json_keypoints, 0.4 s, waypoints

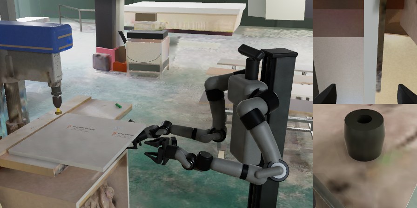R 572 -354 -171, 94 0 -35, 0 -100 -1, 83. L 537 90 16, 82 -57 -1, 0 1 -100, 49. Base. Camera 834 1438 718, -23 -91 -34, -97 24 0
{"right": {"points": [459.1, -354.3, -129.4, 571.7, -302.4, -170.6, 571.7, -405.8, -171.2]}, "left": {"points": [437.8, 158.1, 17.1, 536.7, 90.4, -18.1, 536.9, 90.0, 50.8]}, "base": [0.0, 0.0, 0.000]}

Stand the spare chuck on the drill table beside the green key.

{"right": {"points": [557.6, -349.7, -134.7, 670.1, -296.3, -174.7, 671.1, -400.5, -175.3]}, "left": {"points": [437.9, 158.3, 16.9, 536.8, 90.7, -18.6, 537.1, 90.2, 50.9]}}
